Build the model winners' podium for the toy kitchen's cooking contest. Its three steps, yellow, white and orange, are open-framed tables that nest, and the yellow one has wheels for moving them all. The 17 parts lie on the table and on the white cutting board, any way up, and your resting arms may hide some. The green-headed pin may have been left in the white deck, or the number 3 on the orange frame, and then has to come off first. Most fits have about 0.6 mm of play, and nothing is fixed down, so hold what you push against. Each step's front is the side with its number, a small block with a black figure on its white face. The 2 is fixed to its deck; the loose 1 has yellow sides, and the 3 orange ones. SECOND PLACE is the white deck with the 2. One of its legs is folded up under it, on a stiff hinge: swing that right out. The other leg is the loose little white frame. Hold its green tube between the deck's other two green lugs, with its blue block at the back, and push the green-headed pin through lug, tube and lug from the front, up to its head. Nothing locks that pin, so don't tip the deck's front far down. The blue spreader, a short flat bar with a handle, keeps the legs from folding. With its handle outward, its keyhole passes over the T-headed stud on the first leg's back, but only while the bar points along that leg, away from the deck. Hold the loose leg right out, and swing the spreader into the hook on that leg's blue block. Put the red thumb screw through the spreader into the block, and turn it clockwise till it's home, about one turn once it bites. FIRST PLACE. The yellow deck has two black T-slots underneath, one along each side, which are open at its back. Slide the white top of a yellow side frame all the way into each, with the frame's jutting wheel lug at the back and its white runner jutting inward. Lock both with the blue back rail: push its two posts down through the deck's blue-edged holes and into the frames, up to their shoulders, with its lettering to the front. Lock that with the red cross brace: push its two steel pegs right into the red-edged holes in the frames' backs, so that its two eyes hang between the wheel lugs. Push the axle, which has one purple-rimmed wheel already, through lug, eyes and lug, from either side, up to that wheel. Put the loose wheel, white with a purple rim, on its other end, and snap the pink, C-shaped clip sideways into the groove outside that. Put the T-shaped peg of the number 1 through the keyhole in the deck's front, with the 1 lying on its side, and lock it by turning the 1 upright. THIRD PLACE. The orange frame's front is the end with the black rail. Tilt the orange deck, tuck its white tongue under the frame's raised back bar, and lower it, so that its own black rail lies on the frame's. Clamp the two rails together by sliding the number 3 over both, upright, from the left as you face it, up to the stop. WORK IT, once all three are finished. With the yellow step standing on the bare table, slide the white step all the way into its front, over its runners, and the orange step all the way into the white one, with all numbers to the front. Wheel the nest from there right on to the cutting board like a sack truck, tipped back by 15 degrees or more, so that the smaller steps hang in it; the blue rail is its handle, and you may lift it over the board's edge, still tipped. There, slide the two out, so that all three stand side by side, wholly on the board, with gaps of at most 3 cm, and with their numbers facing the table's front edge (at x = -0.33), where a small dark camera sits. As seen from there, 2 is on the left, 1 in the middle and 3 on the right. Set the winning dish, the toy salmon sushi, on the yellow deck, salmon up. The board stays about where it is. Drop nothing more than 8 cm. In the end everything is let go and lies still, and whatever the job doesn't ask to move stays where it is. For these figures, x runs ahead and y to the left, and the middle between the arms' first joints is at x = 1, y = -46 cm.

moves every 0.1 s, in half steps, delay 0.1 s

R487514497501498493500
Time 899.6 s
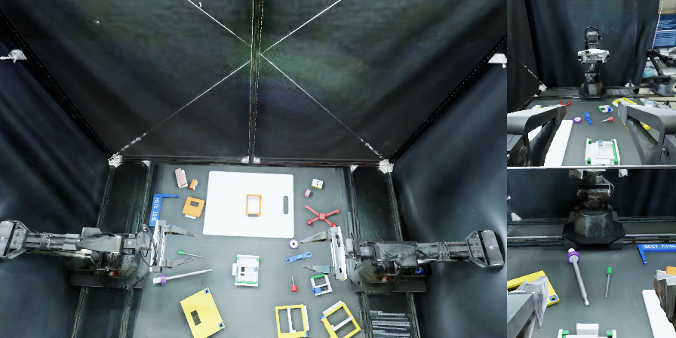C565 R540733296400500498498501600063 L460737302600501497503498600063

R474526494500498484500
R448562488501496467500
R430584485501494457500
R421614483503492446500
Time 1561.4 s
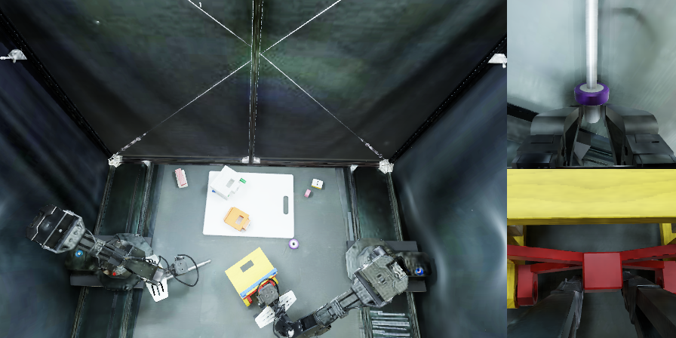C565 R511798275459571558581500558022 L418807282491599495460502592018

L497502500500500500483
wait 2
L497502500
hold
L501492498
L504482495500500497490
L511466486
L518456481500498497490
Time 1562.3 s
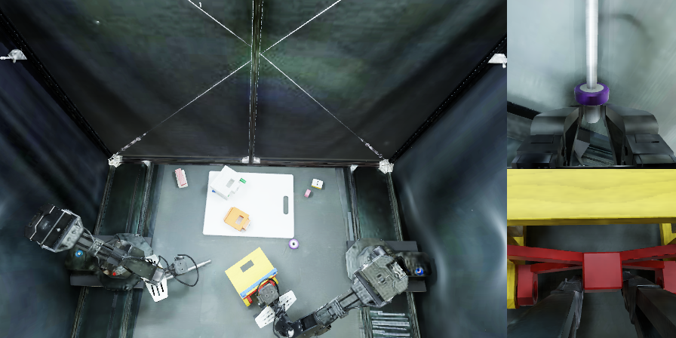C565 R511798276459571558581500558022 L418805282492600494460502592018

L537452458501492498490
L553450438504488498490
L567452405504486498490
L573452384505484497490
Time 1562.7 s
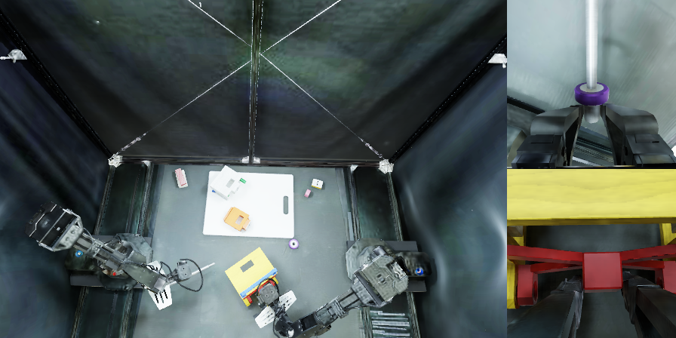C565 R511798276459571558581500558022 L425797274494600495455502589018

L573460369504484495490
L568468362502484494490
L568496365501488496490
L572518370501492496490
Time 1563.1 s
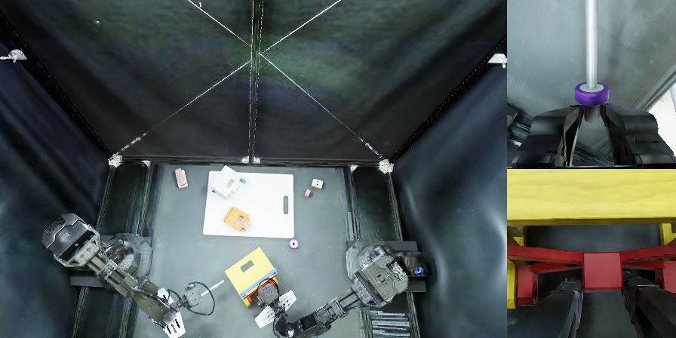C565 R511798276459571558581500558022 L438791252497600496445501584018

L571542390
L566558406497498497490
L549554437
L532542457
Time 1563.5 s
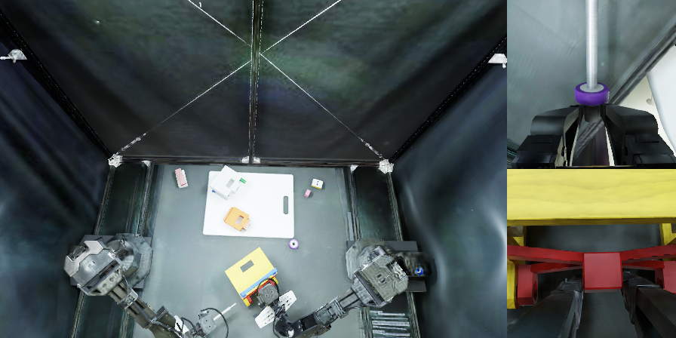C565 R511798276459571558581500558022 L449799234497600497443501582018

L509528482500500500490
L497518497
L494508501
L494502501
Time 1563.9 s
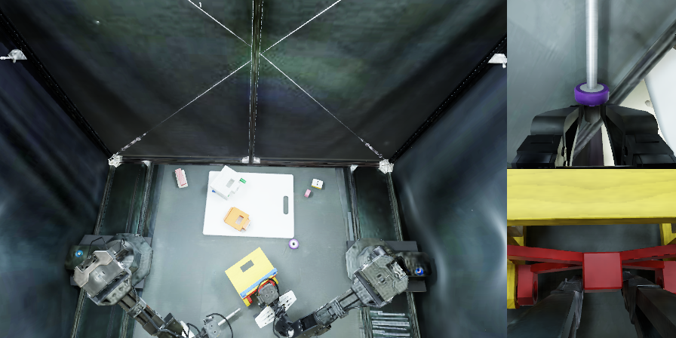C565 R511798276459571558581500558022 L452805231497600497443501582018

L499498502
L506494502
L504494501
L506492499
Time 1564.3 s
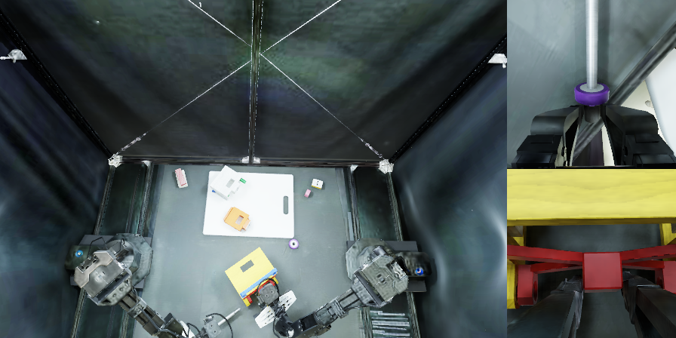C565 R511798276459571558581500558022 L451805231497600497443501582018

L504492498
L506492499
L506492499
L506494499
L507492498
L507492498
L506492499
L504494501
L506494499
L503494500
L504494498
L504494501
L503492500
L503494500
L503494500
L504494501
L503494500
L505494504498498499490
L505496509
L514500509
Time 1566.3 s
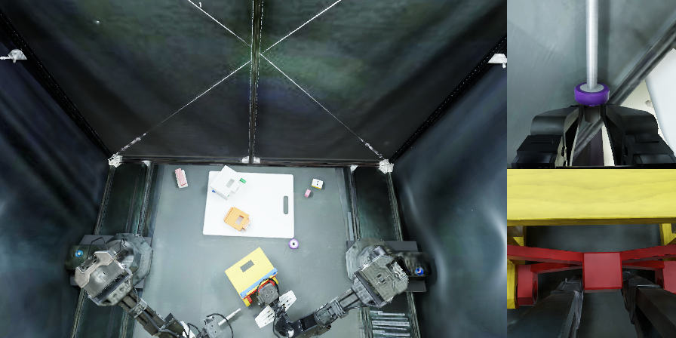C565 R511798276459571558581500558022 L452805231497600497443501582018

L521502509
L520504511
L517506511
L514504509
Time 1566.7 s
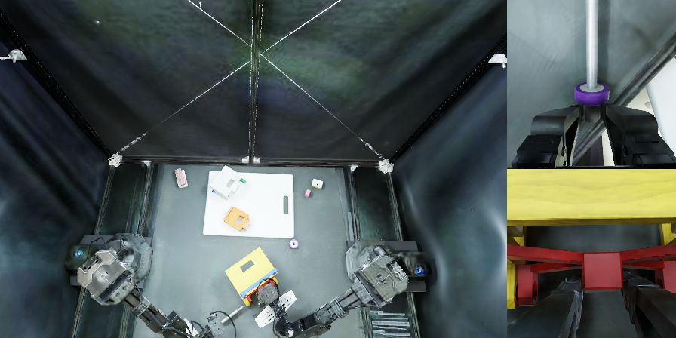C565 R511798276459571558581500558022 L455806233497600497443501582018

L511504506
L507500503
L504498501
L499500502500500500490
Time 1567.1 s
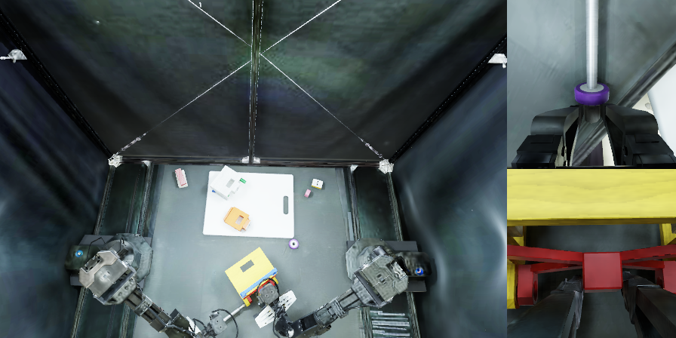C565 R511798276459571558582500558022 L456807234497600497443501582018

L496498502
L496498499
L494498501
L494498501
L496500502
L496498502
L496498502
L496498502
L494500501
L496498499
L497498500
L496498502
L496498502
L496498502
L497492503500502500490
L502488504
L506492505
L513494506
L518496507
L518494507
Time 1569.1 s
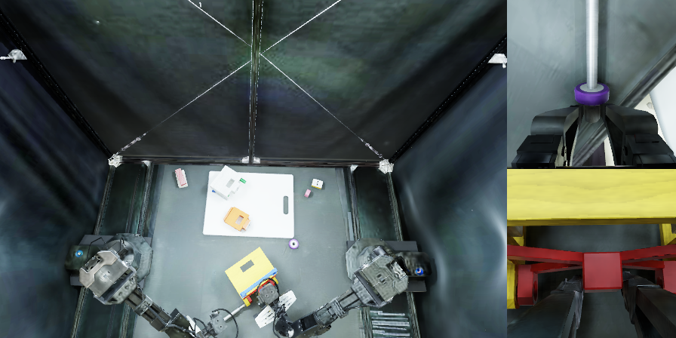C565 R511798276459571558582500558022 L456807235496600497444500583018

L519496508
L519496508
L517496508
L519498508
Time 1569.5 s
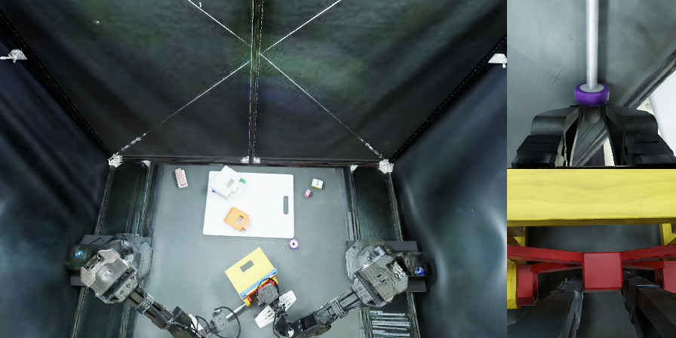C565 R511798276459571558582500558022 L458806236497600497443501582018

L515498507
L512500504
L510498503
L510498500
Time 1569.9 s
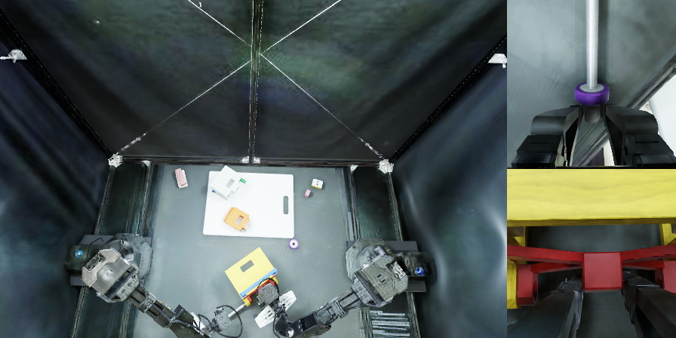C565 R511798276459571558582500558022 L459806237497600497443501582018

L506500499
L503500500502500501490
hold
hold
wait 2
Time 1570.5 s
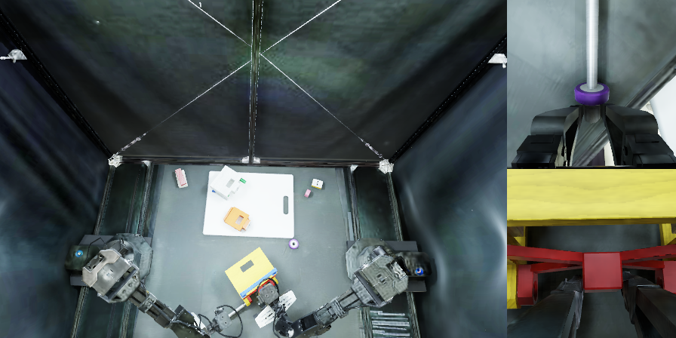C565 R511798276459571558582500558022 L459806238496600497443500582018

hold
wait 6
L506500502
L508500506
L514500509501500498490
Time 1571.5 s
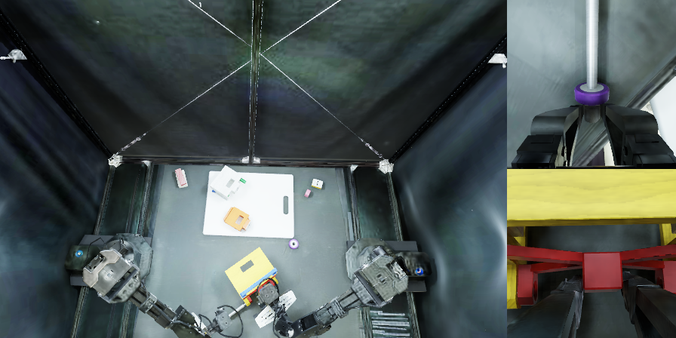C565 R511798276459571558582500558022 L460806238496600497443500582018

L518498509
L520500511
L524498509
L521498509
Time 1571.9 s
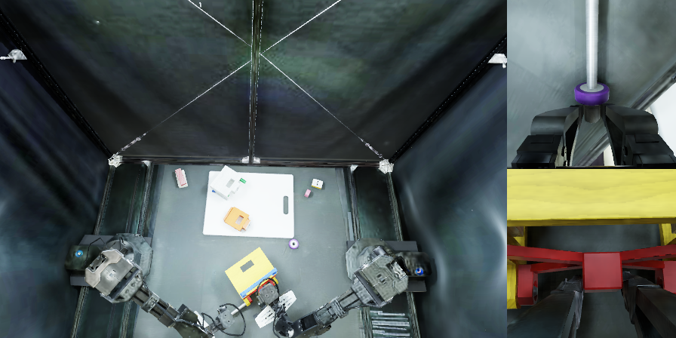C565 R511798276459571558582500558022 L462807239496600498443499582018

L521498509500500497490
L520500511
L518500509
L518498507
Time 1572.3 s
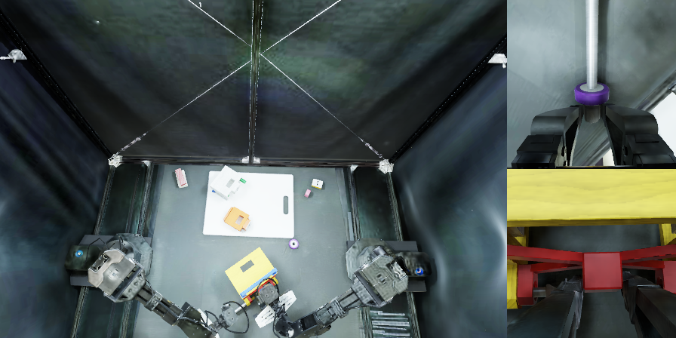C565 R511798276459571558582500558022 L465807241497600498442500582018

L515498507
L515498507
L514498509
L514498509
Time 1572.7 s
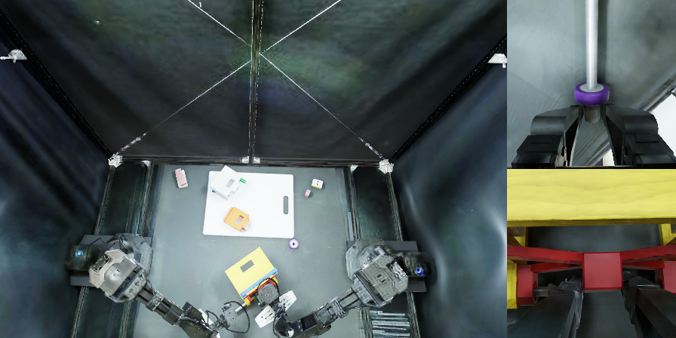C565 R511798276459571558582500558022 L465807241496600498442499582018

L508498509
L509498508
L511498509
L509498508
L510498510
L509498508
L511500509
L508498509
L508498509
L509498508
L509500508
L509498508
L509498508
L509498508
L510498510
L505496509
L501496508500500500490
L499498502500502500514
L499500494501502498512
L495498496503502497510
L491496498504500495500
L490496500512500482500
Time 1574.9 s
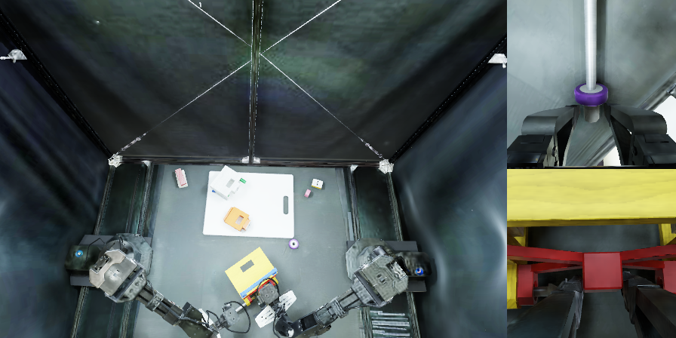C565 R511798276459571558582500558022 L466807241497600499443499582029

L490496500520500470500
L491492498525504456500
L494488498529506451500
L493494505535506451500
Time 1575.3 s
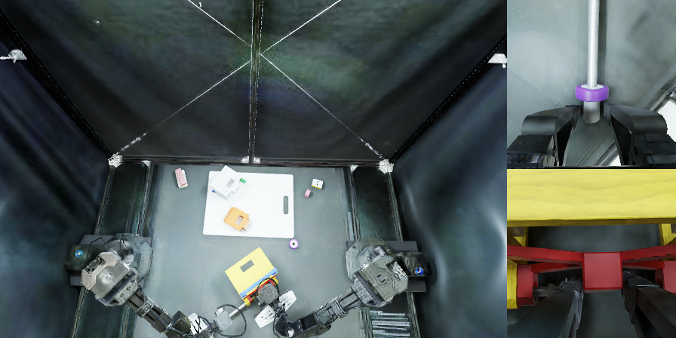C565 R511798276459571558582500558022 L466807241516598512441500580029

L495498509536506452500
L496500512537508455500
L497504513537506455500
L496504512536506459500
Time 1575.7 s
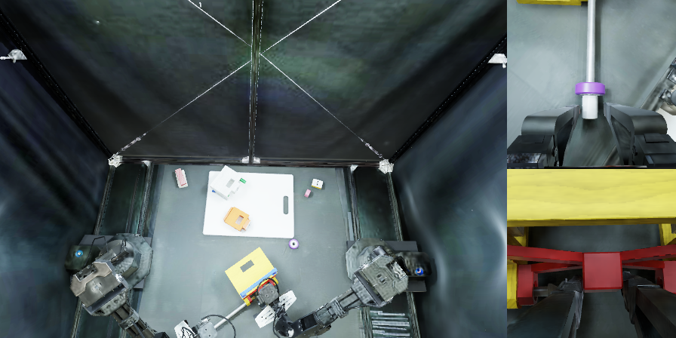C565 R511798276459571558582500558022 L467806241544585530441502581029

L497502510534506461500
L499500504525504469500
L501496498517502475500
L500496500511502486500
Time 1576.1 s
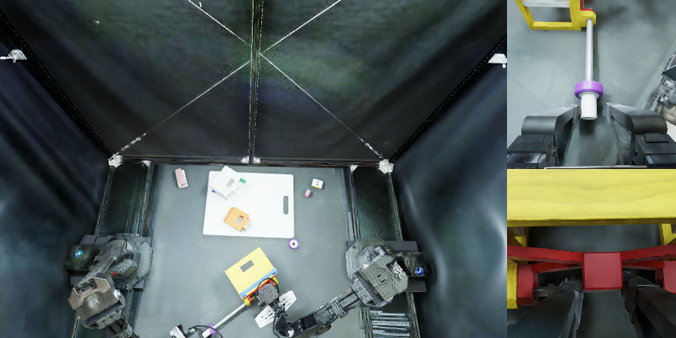C565 R511798276459571558582500558022 L467806241561568541442502582029

L500496500506502492500
L498500506504500498500
L497502510
L497502510
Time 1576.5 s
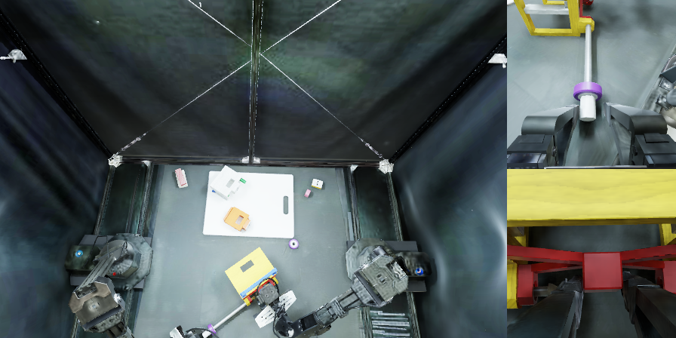C565 R511798276459571558582500558022 L468805241564564542443502582029

L497504510
L495502509
L496502512
L494502511
L495502509
L495502509
L495502509
L494502511
L494502511
L495502509
L494502511
L495502509
L493502512
L493502515503498503500
L493502515
L493502515
L496502512
L498502509
L497502510
L497502507
L498502509
L498502509
L498502509
L498502509
L498502509
L498500509
L499500507
L499500507
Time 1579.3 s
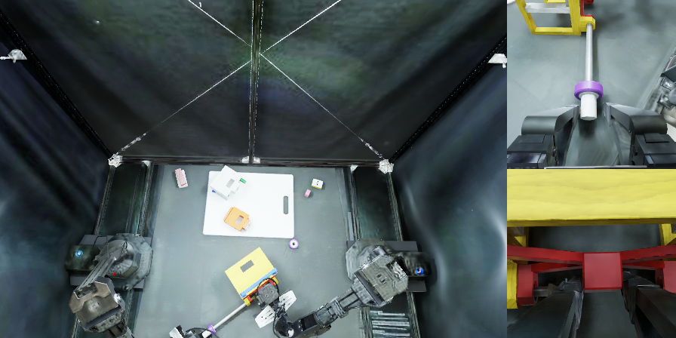C565 R511798276459571558582500558022 L467806241563565543443502582029

L498500509
L498502509
L499502507
L498502509
L495502516503500500500
L492500522504500498500
L492500522
L496496515
L497496503
L501498496
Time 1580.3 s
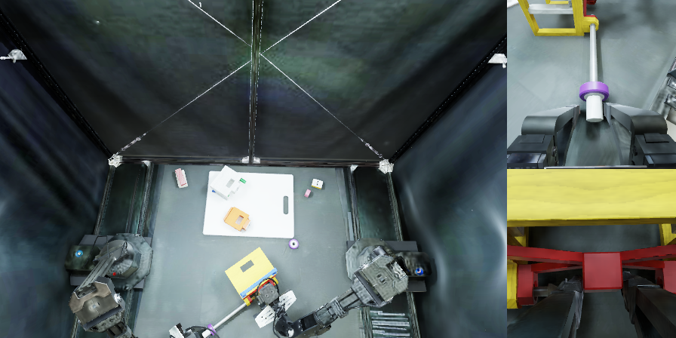C565 R511798276459571558582500558022 L467806243563564544443500582029

hold
hold
hold
L497502503
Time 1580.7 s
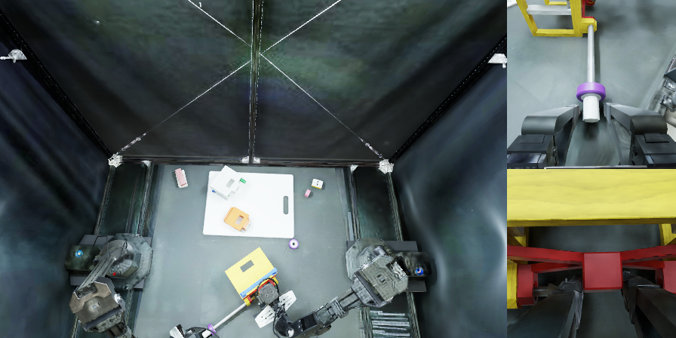C565 R511798276459571558582500558022 L467806242564564544443501582029

hold
L497500503
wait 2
L497498503499500502471
L497496503499500502471
